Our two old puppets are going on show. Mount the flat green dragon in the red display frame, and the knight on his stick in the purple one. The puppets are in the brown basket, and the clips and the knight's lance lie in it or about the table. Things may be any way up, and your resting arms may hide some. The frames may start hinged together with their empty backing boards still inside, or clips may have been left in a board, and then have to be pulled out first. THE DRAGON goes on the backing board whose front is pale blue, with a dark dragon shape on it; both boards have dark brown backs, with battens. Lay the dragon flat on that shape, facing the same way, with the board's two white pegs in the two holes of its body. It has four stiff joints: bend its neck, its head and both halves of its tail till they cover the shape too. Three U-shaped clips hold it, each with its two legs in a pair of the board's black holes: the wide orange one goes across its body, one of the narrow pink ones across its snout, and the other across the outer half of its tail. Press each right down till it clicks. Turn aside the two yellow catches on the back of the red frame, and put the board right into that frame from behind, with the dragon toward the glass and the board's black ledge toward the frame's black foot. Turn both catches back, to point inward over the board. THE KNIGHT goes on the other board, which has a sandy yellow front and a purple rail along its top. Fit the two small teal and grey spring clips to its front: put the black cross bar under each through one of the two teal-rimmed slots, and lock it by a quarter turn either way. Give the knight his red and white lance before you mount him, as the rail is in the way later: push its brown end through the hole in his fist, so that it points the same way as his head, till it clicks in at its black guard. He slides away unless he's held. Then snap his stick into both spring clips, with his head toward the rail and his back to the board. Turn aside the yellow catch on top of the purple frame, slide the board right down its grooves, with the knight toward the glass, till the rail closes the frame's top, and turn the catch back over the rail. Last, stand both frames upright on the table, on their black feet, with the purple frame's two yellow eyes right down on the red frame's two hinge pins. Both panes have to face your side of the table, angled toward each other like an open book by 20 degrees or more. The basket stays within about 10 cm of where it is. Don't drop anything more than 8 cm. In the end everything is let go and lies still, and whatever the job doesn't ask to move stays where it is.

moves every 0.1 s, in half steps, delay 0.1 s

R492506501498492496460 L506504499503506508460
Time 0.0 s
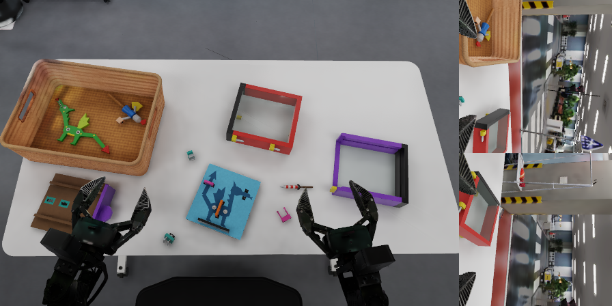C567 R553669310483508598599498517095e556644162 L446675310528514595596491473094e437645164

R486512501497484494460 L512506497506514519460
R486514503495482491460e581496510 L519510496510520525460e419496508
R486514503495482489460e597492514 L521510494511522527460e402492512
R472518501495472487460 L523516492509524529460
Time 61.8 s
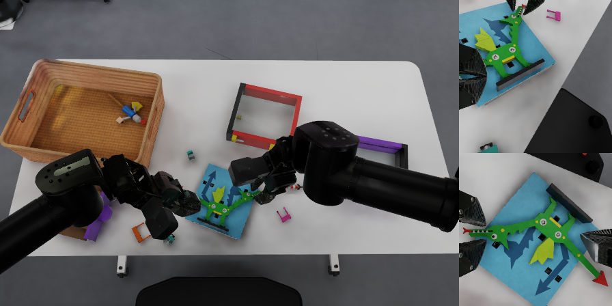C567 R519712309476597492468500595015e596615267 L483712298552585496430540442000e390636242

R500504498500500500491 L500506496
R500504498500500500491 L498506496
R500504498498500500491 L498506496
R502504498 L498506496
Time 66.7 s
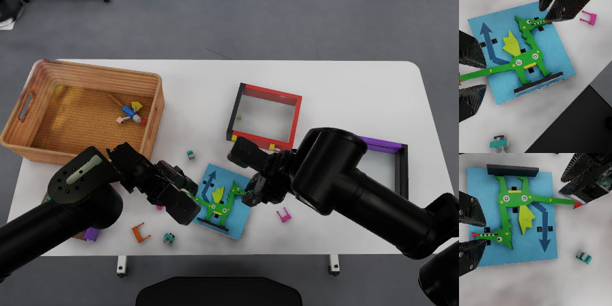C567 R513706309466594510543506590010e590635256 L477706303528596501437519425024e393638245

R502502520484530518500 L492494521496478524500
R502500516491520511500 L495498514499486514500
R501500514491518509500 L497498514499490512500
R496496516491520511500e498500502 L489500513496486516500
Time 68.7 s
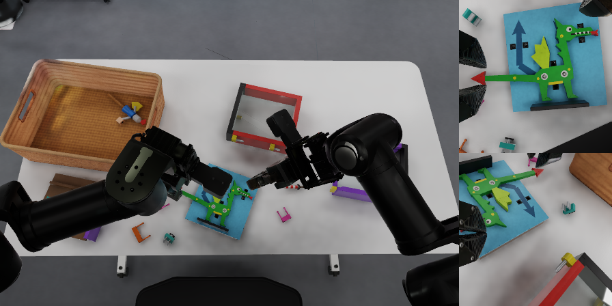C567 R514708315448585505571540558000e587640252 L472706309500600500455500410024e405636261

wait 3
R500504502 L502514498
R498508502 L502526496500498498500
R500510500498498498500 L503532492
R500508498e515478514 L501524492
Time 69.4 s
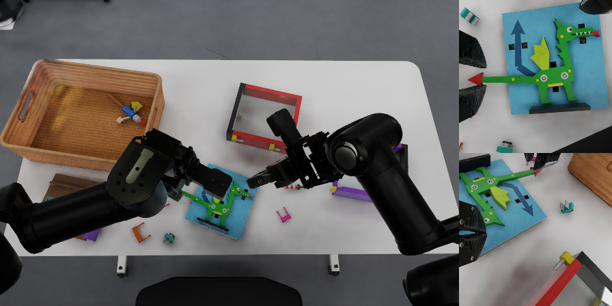C567 R514709316448585506571540558000e588640253 L472708310501600500456501410024e406636260

R498508502e517476516 L502518496498500498500e499492508
R506514501 L502518498e497488510
R500512498 L494516503
R500510498 L496514500
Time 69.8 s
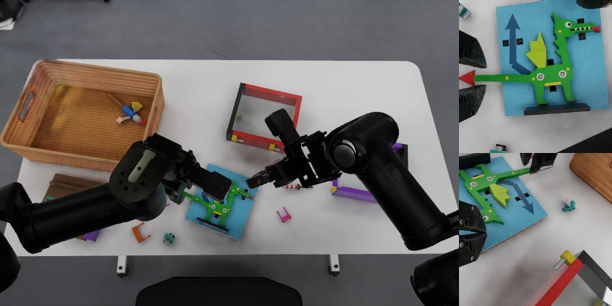C567 R514710316448586505571540558000e590637255 L473712309502600500456501410024e405636260

R500512500498498500500e507484513 L498508500500500502476
R500516500e506482517 L500504498498500502476
R504512500 L502502498498500500483
R502508498 L500502500500500500493
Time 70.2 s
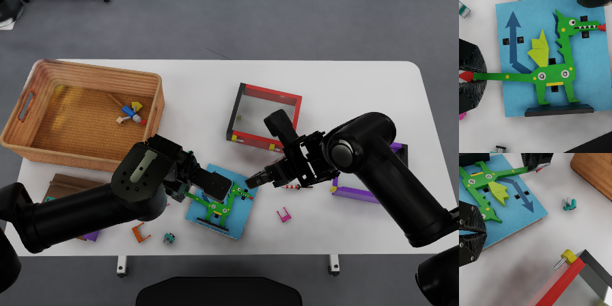C567 R514712317448585504571540558000e590635256 L473713309501600499457500410009e406636261

R502506496 L500502500500500500493
R502506496 L500500498500500500493e497494506
R502506496 Le497492506
R502506496
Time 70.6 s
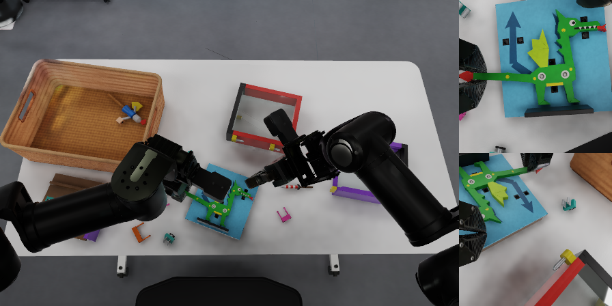C567 R514712317448585504571540558000e590635256 L473713309501600499457500410009e406636261

R502506496
R502506496
R502506496
R502506496
R502506496
R502506496
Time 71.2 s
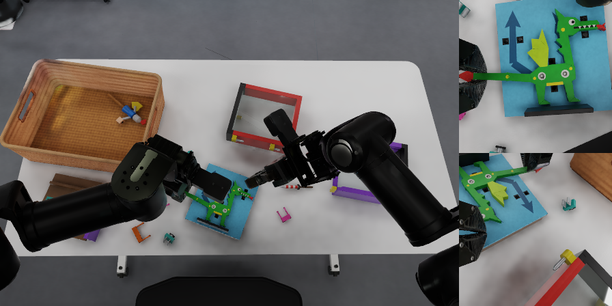C567 R514712317448585504571540558000e590635256 L473713309501600499457500410009e405635261

R502506496
R502506496
R502506496 L504498504500512500493
R502506496 L505496511500524500493
R502506496 L507496515500532500493
R502506496 L508498517502534500493
R502506496 L510498517502534500493
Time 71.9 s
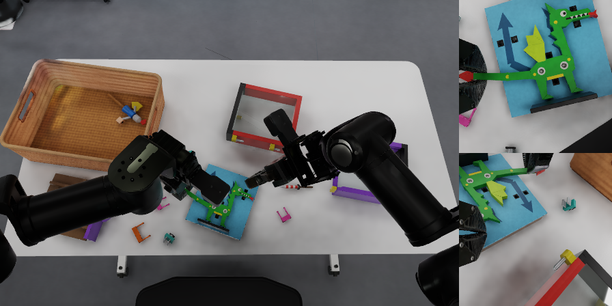C567 R514712317448585504571540558000e590635256 L474713310501600499441500419009e405633263

R502506496 L511498515500536500493
R502506496 L511498515500536500493
R502506496 L512498517502536500493
R502506496 L515498516502536500493
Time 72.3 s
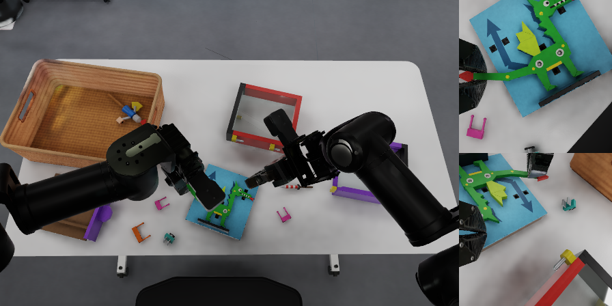C567 R514712317448585504571540558000e590635256 L476713313501600499422500438009e405629266

R502506496 L515498514502536500493
R502506496 L515500514500536498493
R502506496 L515500514500536498493
R502506496 L515498512502536500493
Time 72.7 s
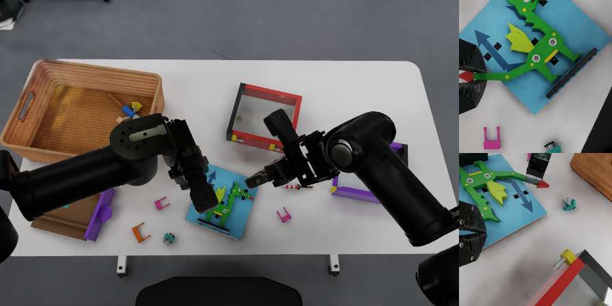C567 R514712317448585504571540558000e590635256 L479713315501600499408501461009e408626270

R502506496 L515498512502536500493
R502506496 L517498510502536500493
R502506496 L515498510502536500493
R502506496 L517498508500536500493
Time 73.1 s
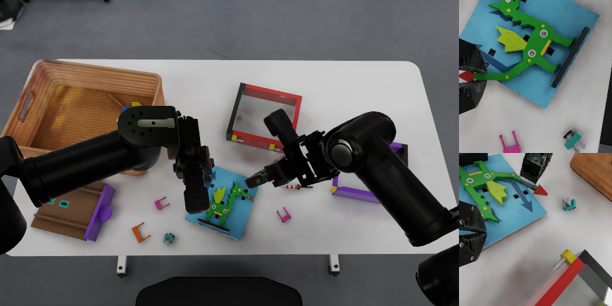C567 R514712317448585504571540558000e590635256 L482713316501600499401501486009e412623274

R502506496 L517498508500536500493
R502506496 L517498508502536500493
R502506496 L516498506502534500493
R502506496 L510498505500522500493
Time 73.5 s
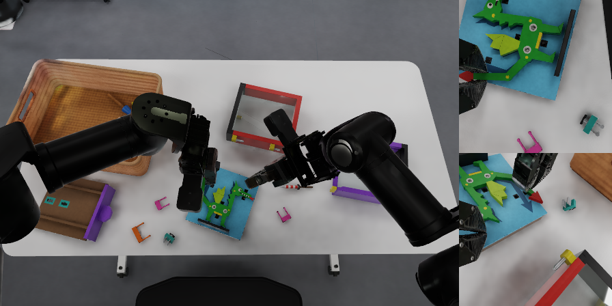C567 R514712317448585504571540558000e590635256 L485713316501600499401501513009e418619278

R502506496 L510498503500522500493
R502506496 L512500503502530500493e527496509
R502506496 L510498503502522500493
R502506496 L510500503500516500493
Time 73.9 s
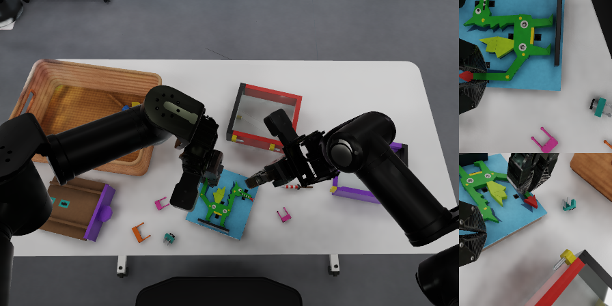C567 R514712317448585504571540558000e590635256 L487713316501600499405501531009e423618281

R502506496 L510502501500520500493
R502506496 L508498503502514500493
R502506496
R502506496
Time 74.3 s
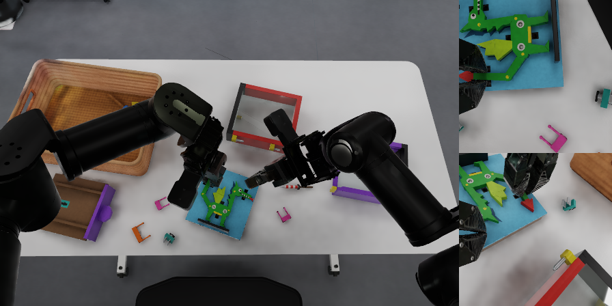C567 R514712317448585504571540558000e590635256 L489713316501600500408501540009e427617282

R502506496
R502506496
R502506496
R502506496
R502506496
R502506496
R502506496
R502506496
R502506496
R502506496
R502506496 L502500500
R502506496 L504500500500504500493
R502506496 L506500501498506500493
R502506496 L506500501498506500493
R502506496
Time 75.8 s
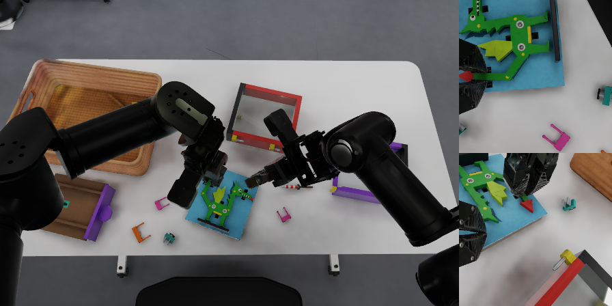C567 R513712317448585504571540558000e590635256 L489713317501600499410501543009e428616282

R502506496
R502506496 L498502498500496500493
R502506496 L496502498500494500493
R502506496 L494502495500492500493
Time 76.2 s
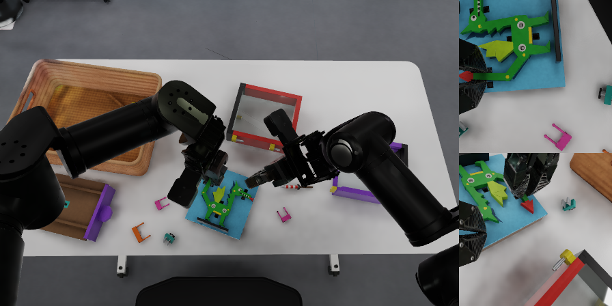C567 R513712317448585504571540558000e590635256 L489713317501600500410501543009e428616282

R502506496 L495502493500492500493
R502506496 L497502494
R502506496 L500502496
R502506496 L500502496
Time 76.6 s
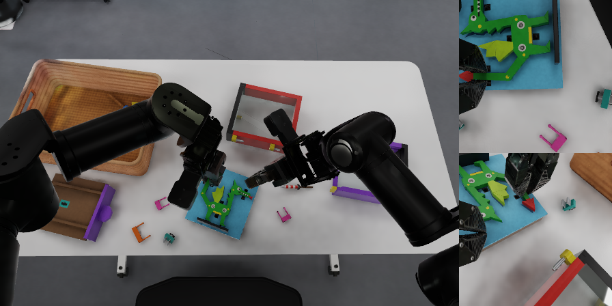C567 R513712317448585504571540558000e590635257 L488713317501600500408501539009e426617282

R502506496 L500502496
R502506496
R502506496
R502506496
R502506496
R502506496
R502506496
R502506496
R502506496
R502506496
R502478496 L500500500
R502452498 L500498502
R513450489514504503500 L500498504500500500517
R528464479528510505500e578496419 L500498504500500500517
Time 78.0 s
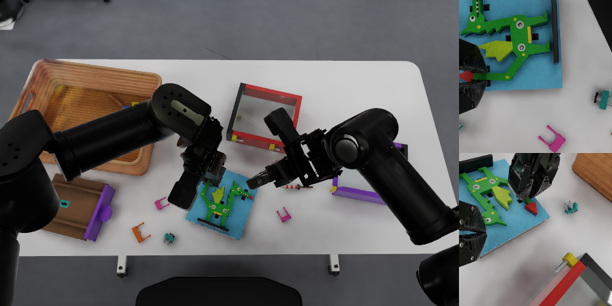C567 R515707316449586506571539558000e593634254 L488713316501600500408501539009e425617282

R543496448530512503540e594494385 L496472502502500500514
R544508438530512503540 L494446501502500500506
R540512438528510503539 L473446493
R538512444526510501521 L452458481
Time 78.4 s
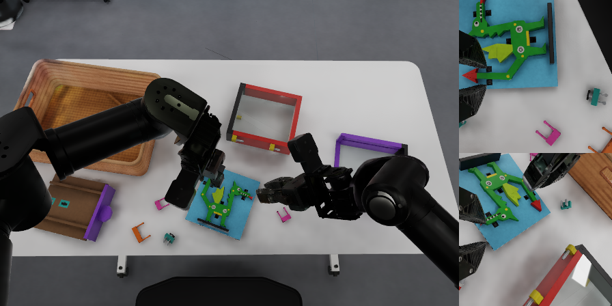C567 R523705309449581530576527559032e608632235 L487707315501600499408501539023e422615281

R527508454520508502509 L448474479
R525510454516506502500 L454476477
R528508461520508502500 L448476473
R530510457520508502500 L439476472
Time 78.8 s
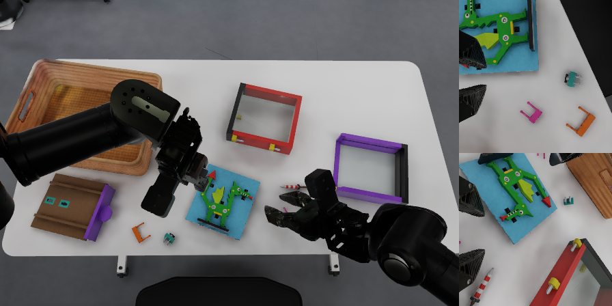C567 R530707302451573546580517558045e617625218 L477701310501600500408501539024e409613278

R531512453518508502500 L441476470
R531512455518508500500 L441476470
R529514453518508502500 L441476470
R529516455518508502500 L441476470
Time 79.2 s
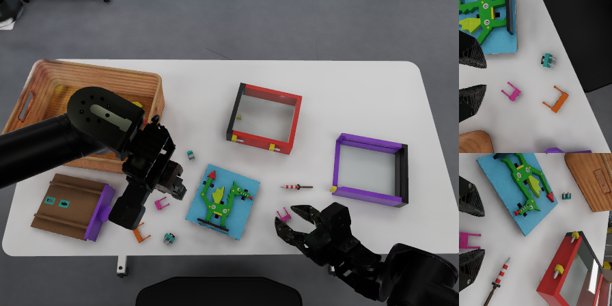C567 R536707296453564561583509555046e621617209 L464697303501600500408501539024e397610271

R533518455518510500500 L441476470e448492457
R530514459516508502500 L441476470e450492455
R524514464512506501500 L441478468
R521512476510506501500e491510469 L439476470
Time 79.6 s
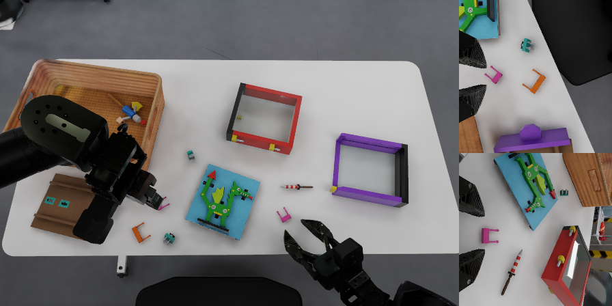C567 R543709288457554572586502551046e622616203 L452692296501600500408501539024e386608262

R514508479510506501500 L441476470
R511504489506504501500 L443476470
R504502496 L441476470
L443476472
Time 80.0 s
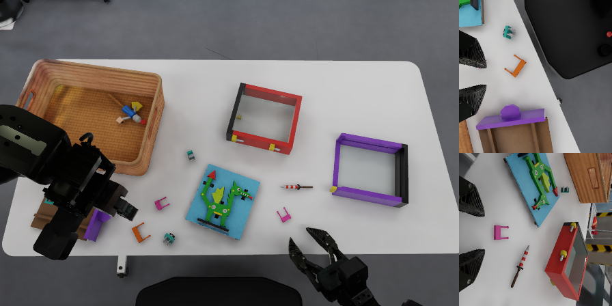C567 R545711285459550576588500548046e620617199 L440688289501600499408501539024e377603252

R498496502 L465484486
R498496502 L471486489
L467486487
L463486488
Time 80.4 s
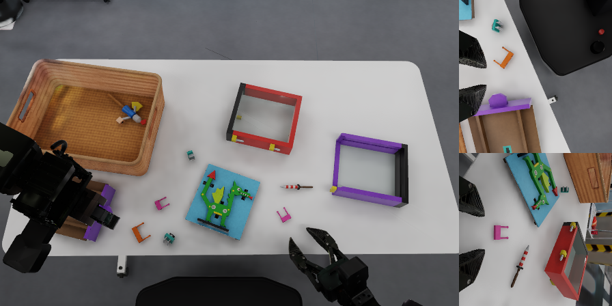C567 R545711285459550576588500548046e620617199 L432685284501600499408502539024e372600245

L473488491
L481490494
L482492496
L484492496
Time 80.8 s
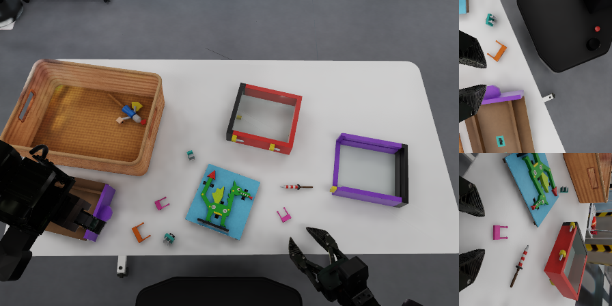C567 R545710285459550576588500548046e620617199 L427683282501600499408501539024e370597240

L484492498
L488494499
L486494499
L486494497
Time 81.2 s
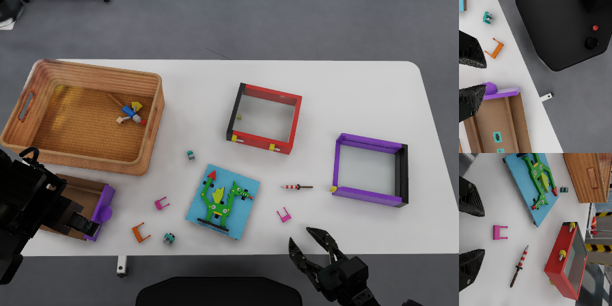C567 R545710285459550576588500548046e620617199 L425682280501600499408501539024e369596237

L490496501
L496496504
L500498504
L498498504
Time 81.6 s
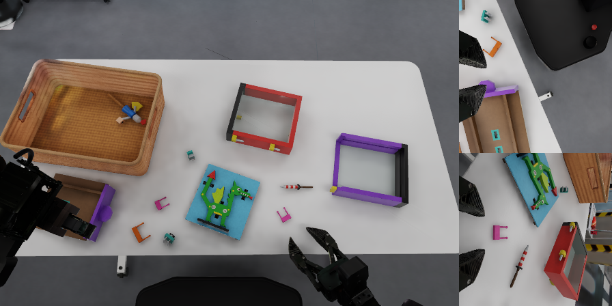C567 R545710285459550576588500548046e620618199 L423681280501600500408501539024e368595236

L498498504
L498498504
L500498504
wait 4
R490508519500500500495
R480514534500500500495
R480512540
R485512531
R488512523
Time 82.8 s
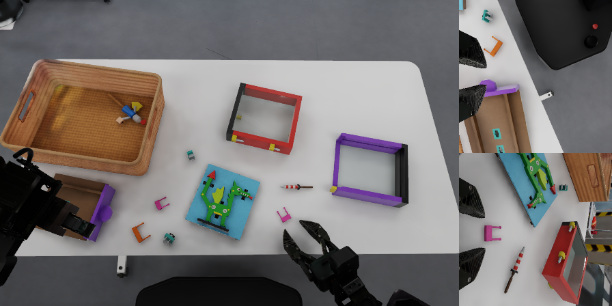C567 R542713290459550576588500548042e617623198 L423681280501600500408501539024e368595236

R492512519
R492510515
R495506510
R495506510
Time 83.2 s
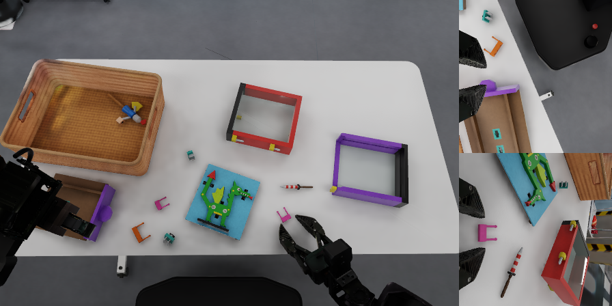C567 R540715294459550576588500547042e615627199 L423681280501600500408501539024e368595236

R495508512
R495508512
R495506510
R497504506500500500460
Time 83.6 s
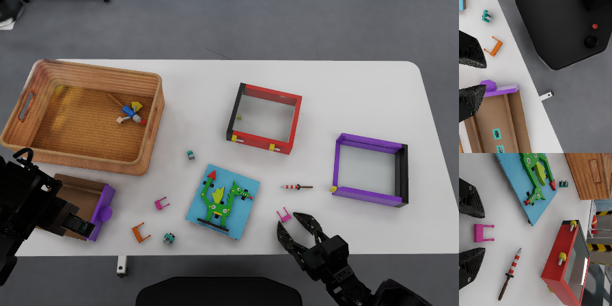C567 R539716296459550576588500547042e614629199 L423681280501600500408501539024e368595236

R498502502500500500460
R500502500500500498469
R500502500500500498477
R500502500500500500477
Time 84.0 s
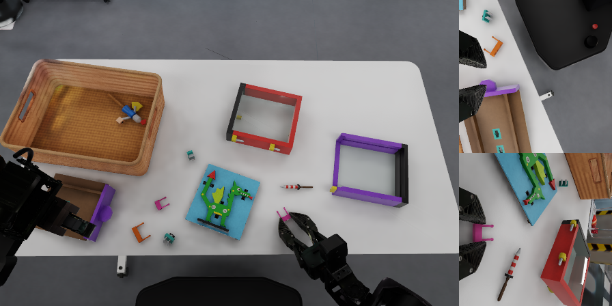C567 R539716296459550576588500547025e614630199 L423681280501600500408501539024e368595236

R500502500500498500477
hold
hold
hold
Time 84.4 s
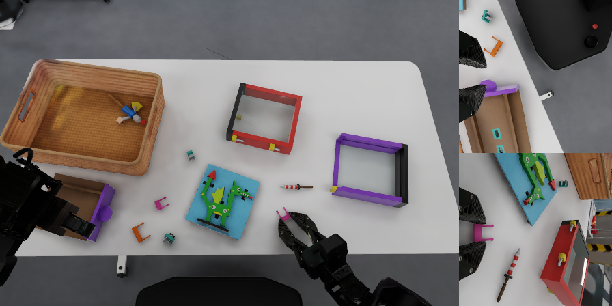C567 R539716296459550576588500547025e614629199 L423681280501600500408501539024e368595236

hold
R500472500498502500490
R500442500496504502490
R489434505491514511490
R485448507484522517490
R481456506482524518490
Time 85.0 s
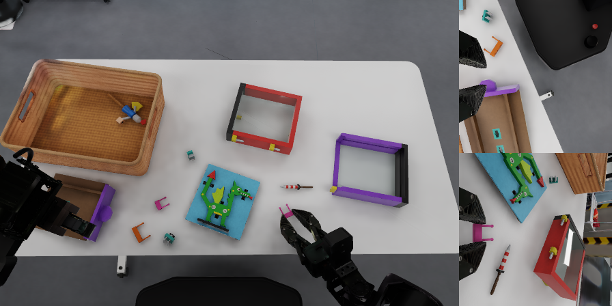C567 R538708297463553576591507540025e617624201 L423681280501600500408501539024e368595236

R485456511482524518490
R485460509480526520490
R485462511482526518490
R483468512482526518490
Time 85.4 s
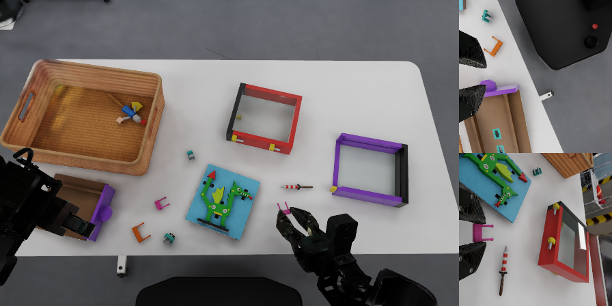C567 R536702297469561573595523520025e617624201 L423681280501600500408501539024e368595236

R480470514482526520490
R482474514482526520490e475536489
R485480513482528518490e471540489
R486484515482528518490
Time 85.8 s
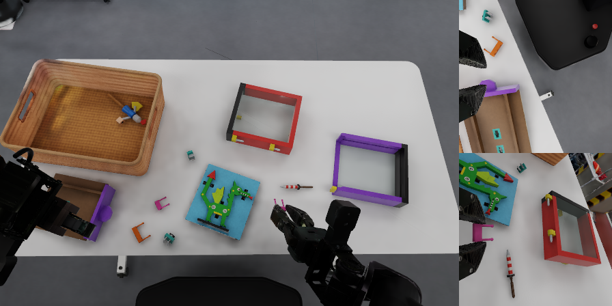C567 R533698298475568569593537498025e613630200 L423681280501600500408501539024e368595236

R483490512482526520490
R484490515482528520490
R487492513482528518490
R486492515482528518490
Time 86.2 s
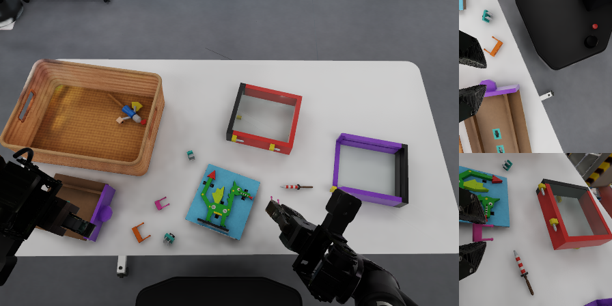C567 R530697299479575563585546474025e607638200 L423681280501600500408501539024e368595236

R487494513482528520490
R487494513482528520490
R489496513480528518490
R487496513480528518490
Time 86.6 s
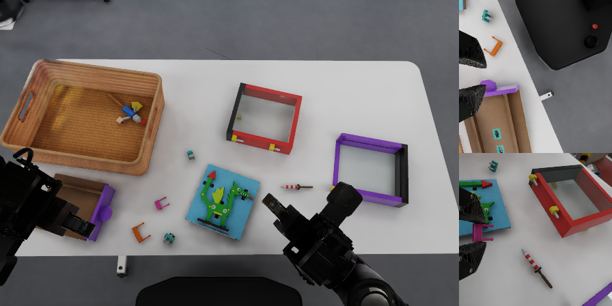C567 R527697300480581555571551451025e598646201 L423681280501600500408501539024e368595236

R487494513482528520490
R487496511482528520490
R489496511480528518490
R487496511480528518490
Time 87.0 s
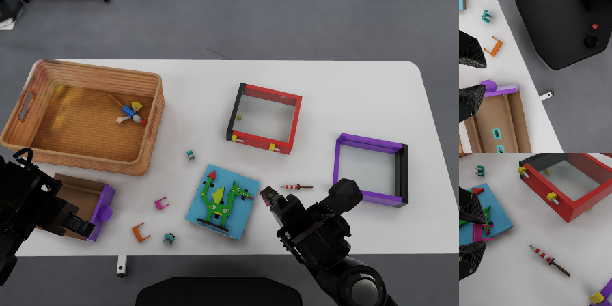C567 R525697302479586547553550431025e589652202 L423681280501600500408501539024e368595236

R485494513480528520490
R485496511480528520490
R487496513480528518490
R487498511480526520490e471512529
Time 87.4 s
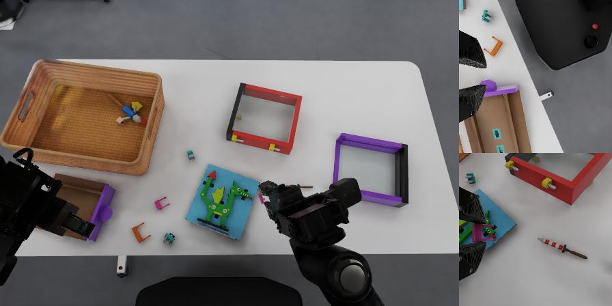C567 R522697303476590538531544416025e579658205 L423681280501600500408501539024e368595236

R485498511482526520490e485508533
R487502509480526516490
R481504506478526518490
R483506508480528520490e485504533
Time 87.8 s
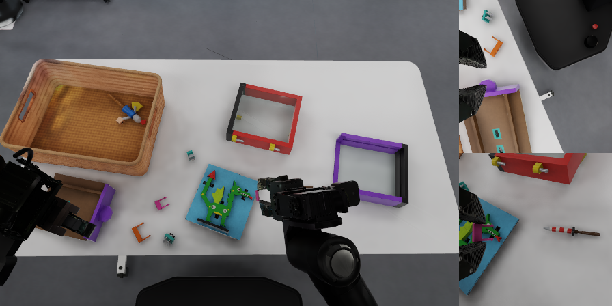C567 R519698304471591529509533406025e573660211 L423681280501600500408501539024e368595236

R485508509480528520490e504498539
R487512509480526518490
R487514511482524516490
R489508505489516511490e504498524
